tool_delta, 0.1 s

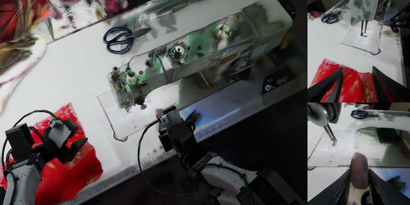R 40 994 310, -37 58 73, 88 -5 48, 37. L -237 962 261, 56 58 59, 74 -2 -67, 60. Camera 1053, 0 93 35, 100 0 0

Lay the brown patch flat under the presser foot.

R497481507495504502495 L500500500500500500501
